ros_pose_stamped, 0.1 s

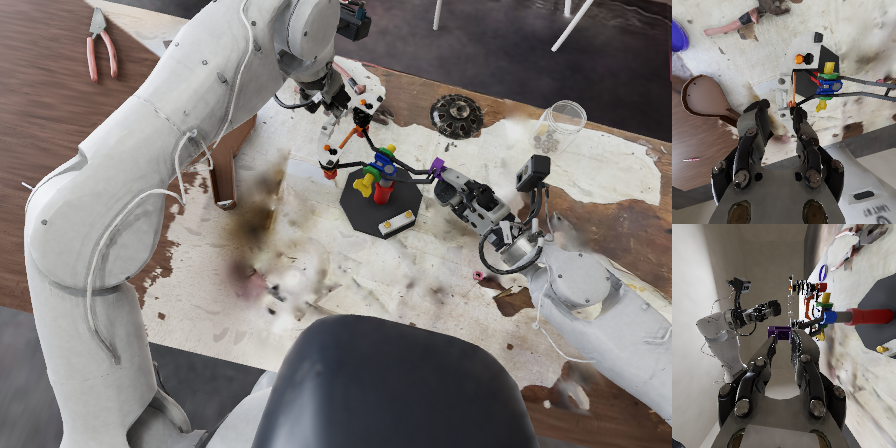R 485 -88 249, 60 80 -4, -1 -4 -100, 21. L 568 129 266, 20 -15 -97, -38 -92 6, 29. Camera 159 27 868, 31 7 -95, 22 -98 0
right_pose: {position: {x: 0.4853, y: -0.0878, z: 0.2485}, orientation: {x: -0.686, y: 0.221, z: -0.225, w: 0.655}}
right_gripper: {position: 0.0211}
left_pose: {position: {x: 0.5675, y: 0.1286, z: 0.2659}, orientation: {x: 0.973, y: -0.191, z: 0.116, w: 0.053}}
left_gripper: {position: 0.0292}

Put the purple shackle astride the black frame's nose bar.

right_pose: {position: {x: 0.4831, y: -0.0894, z: 0.2437}, orientation: {x: -0.694, y: 0.208, z: -0.221, w: 0.653}}
right_gripper: {position: 0.0000}
left_pose: {position: {x: 0.5675, y: 0.1287, z: 0.2658}, orientation: {x: 0.973, y: -0.191, z: 0.116, w: 0.053}}
left_gripper: {position: 0.0295}
